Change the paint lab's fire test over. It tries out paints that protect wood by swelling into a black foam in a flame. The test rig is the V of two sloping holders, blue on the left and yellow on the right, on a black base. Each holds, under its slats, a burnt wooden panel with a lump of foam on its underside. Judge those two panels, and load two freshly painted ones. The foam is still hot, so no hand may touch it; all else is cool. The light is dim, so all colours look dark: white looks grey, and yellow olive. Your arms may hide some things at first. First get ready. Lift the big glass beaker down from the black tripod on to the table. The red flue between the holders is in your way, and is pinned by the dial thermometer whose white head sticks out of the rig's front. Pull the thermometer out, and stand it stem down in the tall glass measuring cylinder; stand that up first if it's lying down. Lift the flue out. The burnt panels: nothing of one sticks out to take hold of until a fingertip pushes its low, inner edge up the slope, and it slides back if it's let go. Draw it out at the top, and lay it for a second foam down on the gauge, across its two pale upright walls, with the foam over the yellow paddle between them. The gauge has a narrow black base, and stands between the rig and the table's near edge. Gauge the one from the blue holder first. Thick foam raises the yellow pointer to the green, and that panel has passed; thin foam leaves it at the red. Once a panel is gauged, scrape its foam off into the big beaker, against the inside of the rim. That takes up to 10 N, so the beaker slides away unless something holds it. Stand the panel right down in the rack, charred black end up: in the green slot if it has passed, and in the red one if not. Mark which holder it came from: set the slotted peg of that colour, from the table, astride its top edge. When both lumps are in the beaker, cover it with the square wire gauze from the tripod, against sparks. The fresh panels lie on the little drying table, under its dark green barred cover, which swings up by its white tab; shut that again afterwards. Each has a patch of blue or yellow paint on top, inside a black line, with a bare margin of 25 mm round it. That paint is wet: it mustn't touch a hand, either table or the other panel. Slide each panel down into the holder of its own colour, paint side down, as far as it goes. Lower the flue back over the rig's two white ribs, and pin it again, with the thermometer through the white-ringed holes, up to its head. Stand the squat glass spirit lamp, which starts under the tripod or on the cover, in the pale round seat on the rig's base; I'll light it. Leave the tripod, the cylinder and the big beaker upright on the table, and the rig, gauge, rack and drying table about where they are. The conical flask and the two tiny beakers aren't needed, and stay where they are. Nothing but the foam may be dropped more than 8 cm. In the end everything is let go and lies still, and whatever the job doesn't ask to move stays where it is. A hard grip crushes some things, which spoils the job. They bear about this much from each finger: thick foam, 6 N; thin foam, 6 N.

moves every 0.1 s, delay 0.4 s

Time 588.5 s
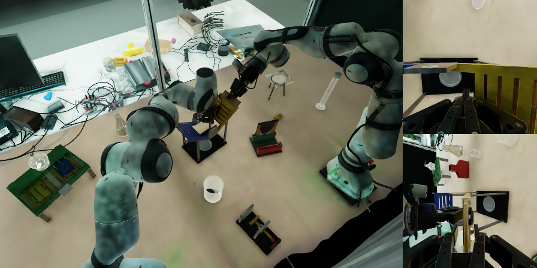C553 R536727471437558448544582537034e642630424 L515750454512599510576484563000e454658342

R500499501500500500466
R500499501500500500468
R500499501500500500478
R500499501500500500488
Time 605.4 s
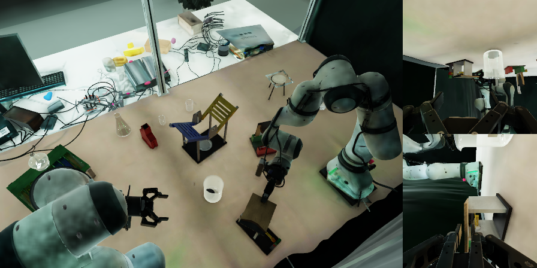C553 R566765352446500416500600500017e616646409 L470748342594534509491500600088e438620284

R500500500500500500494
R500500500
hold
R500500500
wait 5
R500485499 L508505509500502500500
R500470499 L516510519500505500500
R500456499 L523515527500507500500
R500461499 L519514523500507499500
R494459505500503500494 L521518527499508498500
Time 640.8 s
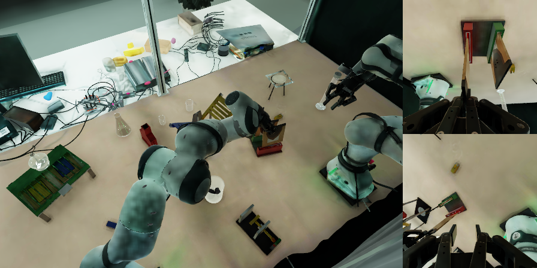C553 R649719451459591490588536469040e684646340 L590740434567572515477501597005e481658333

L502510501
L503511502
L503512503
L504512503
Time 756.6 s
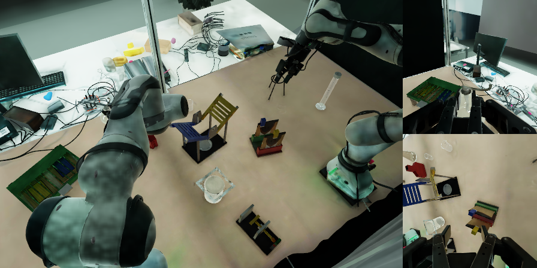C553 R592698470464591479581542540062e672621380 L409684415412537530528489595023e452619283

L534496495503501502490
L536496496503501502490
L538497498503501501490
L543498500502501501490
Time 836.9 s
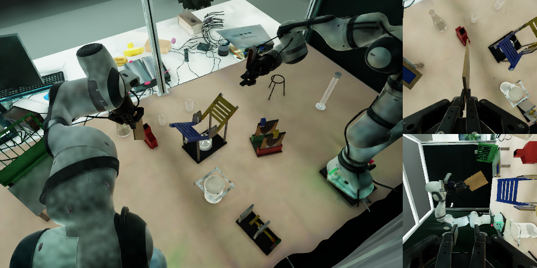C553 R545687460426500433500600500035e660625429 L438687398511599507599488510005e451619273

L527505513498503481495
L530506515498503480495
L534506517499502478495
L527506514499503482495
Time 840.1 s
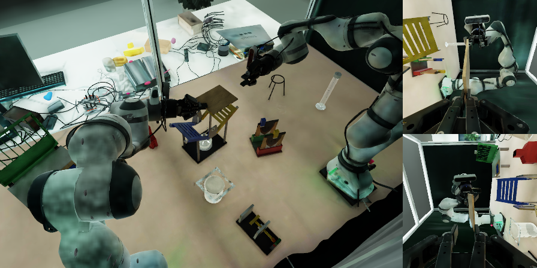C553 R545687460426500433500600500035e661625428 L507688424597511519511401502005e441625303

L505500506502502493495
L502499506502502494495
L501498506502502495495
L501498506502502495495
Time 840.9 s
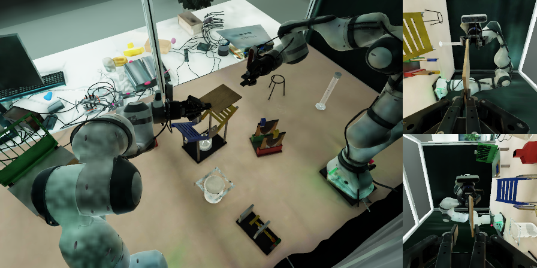C553 R545687460426500433500600500035e661625428 L511688425598505519504400502005e441626306

hold
hold
L500498498
L500499498
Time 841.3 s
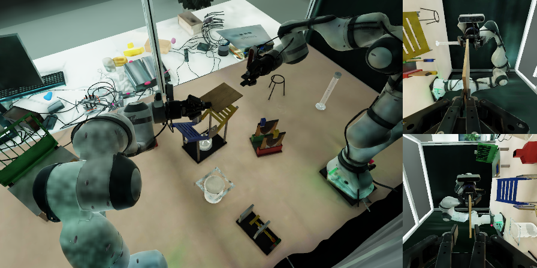C553 R545687460426500433500600500035e661625428 L511688426598501518501400500005e440627309

L500499497
L500500498
L500500498
L500500498
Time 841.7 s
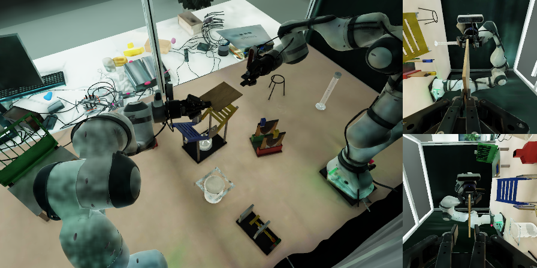C553 R545687460426500433500600500035e661625428 L511688427598500518500400500005e439628310

L499500498
R491501493 L499500498
R482502485 L499500498
R477502480499499500500 L500500498
R477503478 L500501498
R479504481 L500501498
R486505488 L500502498
R489505491 L500502498
R490505493 L500502498
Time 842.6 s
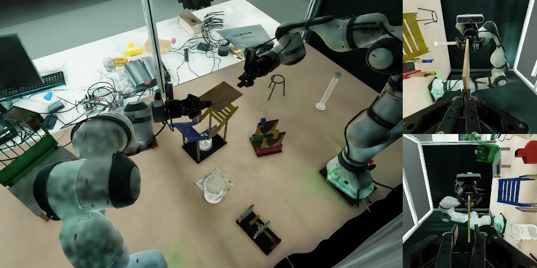C553 R541687456426500433500600501035e660625428 L511687427598500518500400499005e439628310

R490505492
R490505491
R490506491
R490506491
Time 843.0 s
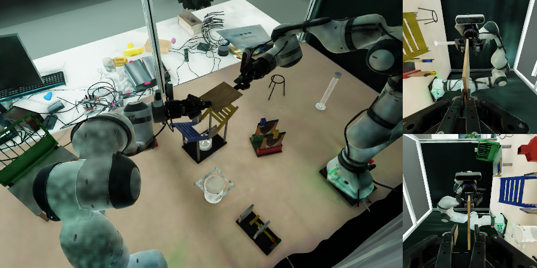C553 R537687452426500433500600501035e659625427 L511688426598500518500400500005e439628309

R491506492
R493506494
R495505496
R497505498
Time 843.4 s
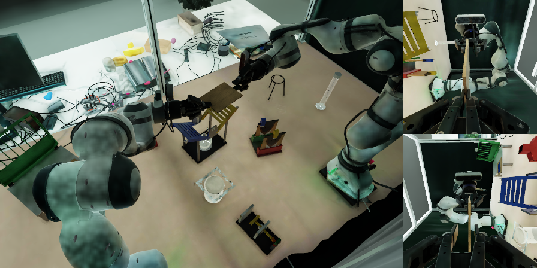C553 R534687450426500433500600501035e658625427 L511688426598500518500400500005e440627309

R497505498
R497505498
R497505498
R498505499
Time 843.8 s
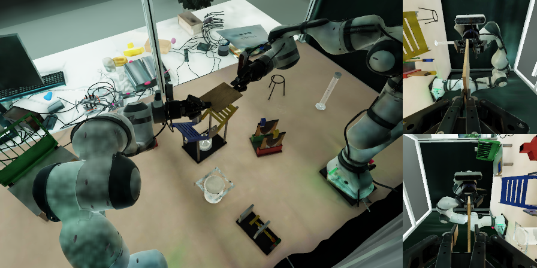C553 R533687449426500433500600501035e658625426 L511688426598500518500400500005e440627309

R499504499
R500502501499500501465
R500500501500500501465
R501499501500500501467
R501498500501499501477
R501498500501499501486
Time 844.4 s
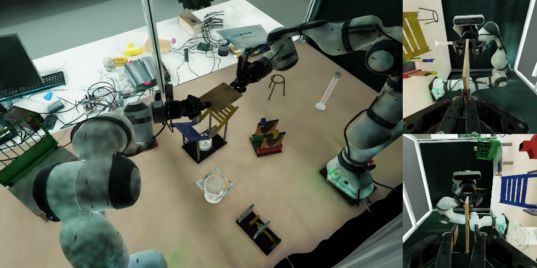C553 R532689448426500433500600499034e657625427 L511688426598500518500400500005e440627309

R501498500501499501494
R501498500501499501495
R501498500500499501495
R501498500
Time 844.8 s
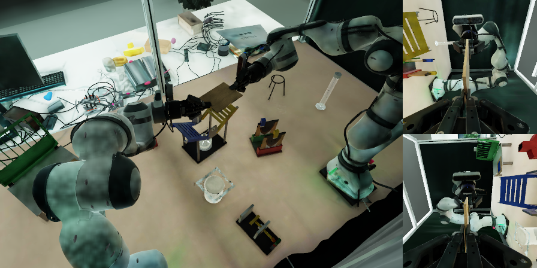C553 R532689449426499433500600499006e657625428 L511688426598500518500400500005e440627309

R501498499
hold
hold
hold
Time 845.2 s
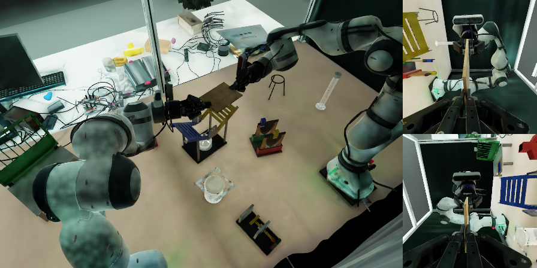C553 R532689449426499433500600499005e657625428 L511688426598500518500400500005e440627309

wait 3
L500501501500500500535
L500501501500500500535
L500501501500500500533
R500503501 L500501501500500500522
R500504501 L500501501500500500513
R500504501
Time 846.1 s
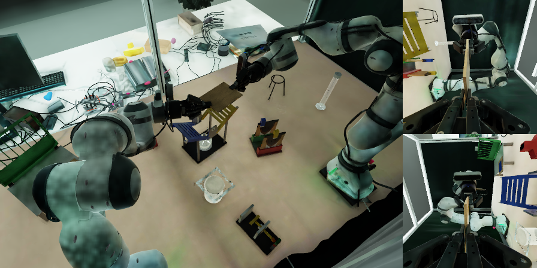C553 R532688449426498432499600499005e657625428 L511688426598500518500400500013e440627309

R500503501
R500503501
R500502501
R500502501
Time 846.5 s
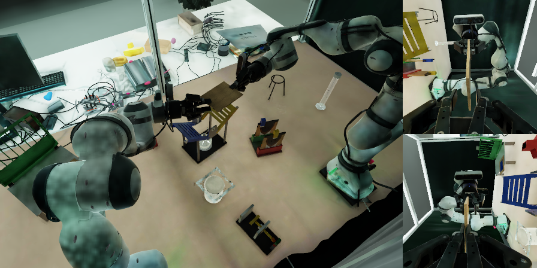C553 R532688449427498432498600499005e657626428 L511688426598500518500400500040e440627309

hold
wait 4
L485499498
L470499495
L469499494
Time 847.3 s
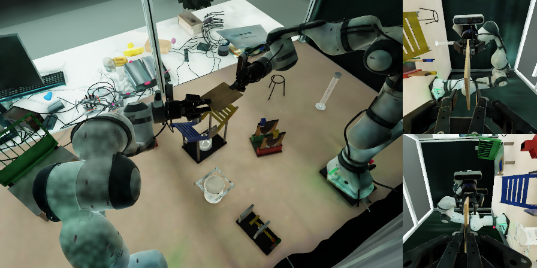C553 R532689449427498432499600499005e657626428 L511688426598500518500400500040e439627309

L461497490
L458495486
L466495486
L478495487
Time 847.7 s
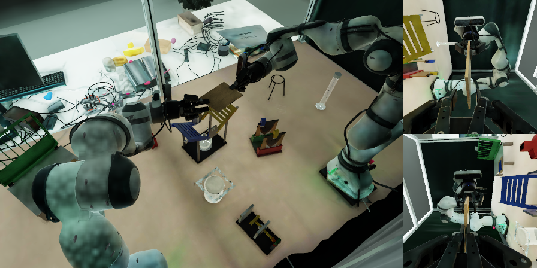C553 R532689449426499432499600499005e657626428 L507689427598502519501400500040e439627309

L490495488
R509502511504502497495 L499495488
R518505523508503493495 L500495489
R523505531510504491495 L499495490
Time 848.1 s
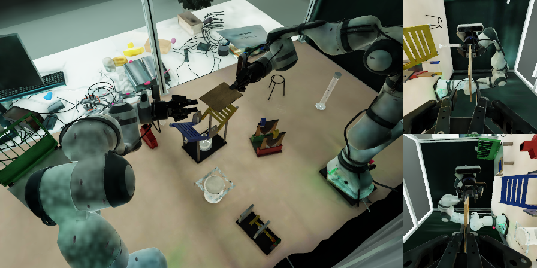C553 R532689449426499432499600499005e657626428 L496689426598502519502400500040e436627308

R528504536511505490495 L498496493
R530503537511506490495 L497497495
R528504533511506490495 L498498498
R528505533511505490495
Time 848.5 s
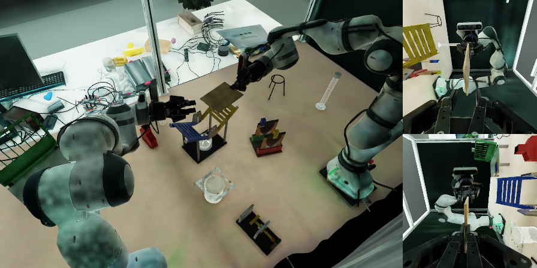C553 R534691452426504433503600503005e658625428 L495689425598500518500400500040e436627308

R529506534511505490495
R527506532510505490495
R528506534510505490495
R527506533511505490495
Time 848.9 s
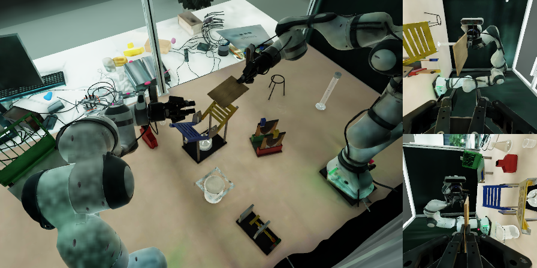C553 R543693464423519439514598513005e661624425 L495688423598500518501400500040e436627307

R526506531510504491495
R519503521507503494495
R516503517506503495495
R514503514505502495495
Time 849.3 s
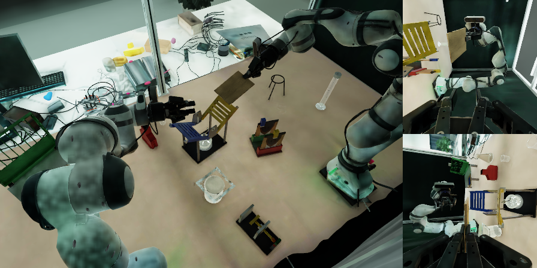C553 R551695475423534446526594523005e663622423 L495688423598501518501400500040e436626306

R513504513505502495495
R512502512504502496495
R511501510503501497495
R510501508503501497495
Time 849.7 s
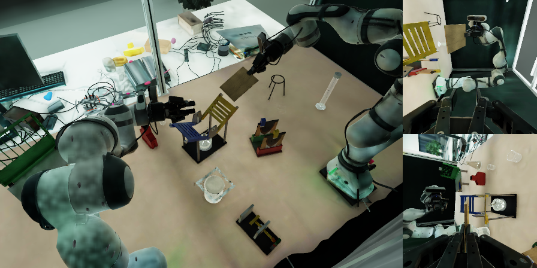C553 R557697483424544452533590529005e665622421 L495688423598501518501400500040e436626306

R509501507503501497495
R508501506503501497495
R508501506502501498495
R507501505
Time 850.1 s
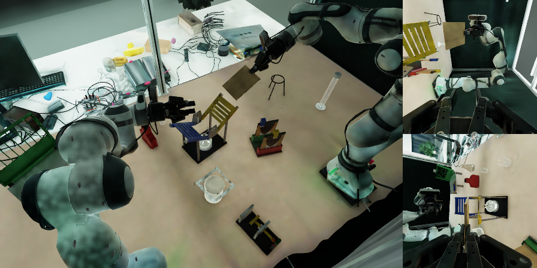C553 R560698487425549455538587533005e665622421 L495688423598501518501400500040e436626306

R506501503
R504500501
R503500499
R502500498
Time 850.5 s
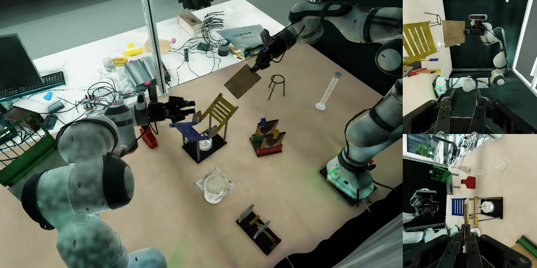C553 R561698489426552457540585534005e666622421 L495688423598501518501400500040e436626306

R502500498
R502500498
R502500498
R501500498
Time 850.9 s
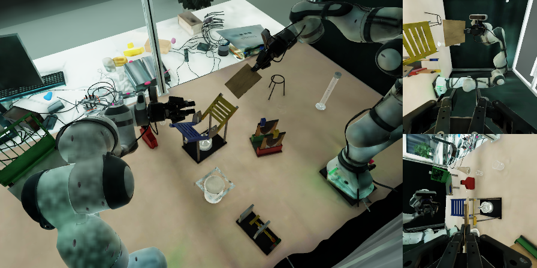C553 R562699490426553458541584535005e666622421 L495688423598500518500400500040e436627307

R501500497
R501500497
R501500497
R501500497
R501500497
R500505497501500499495
R499509497
R498511497502500498495
R497510498
R496510500502501498495
R496511502503501498495
R495513502503501498495
